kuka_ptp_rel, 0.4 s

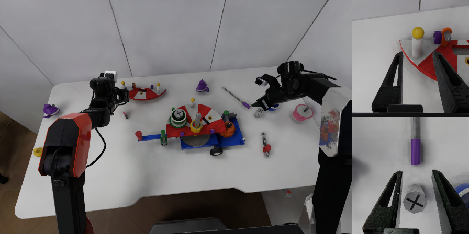R joints -6 130 -104 39 20 -36, 483 -320 61, 38 27 -88, 57 -82 0, 31. L joints -6 135 -88 -19 -1 1, 594 254 72, 86 -13 -49, -15 -99 0, 32. Camera 73 61 688, 51 -5 -86, -9 -100 0

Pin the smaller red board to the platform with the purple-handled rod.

R: PTP_REL {A1 0.26, A2 0.70, A3 -0.23, A4 -0.25, A5 -0.07, A6 0.23}
R: GRIP(31.0)
L: PTP_REL {A1 0.01, A2 1.03, A3 -1.71, A4 0.78, A5 0.00, A6 0.00}
L: GRIP(31.4)
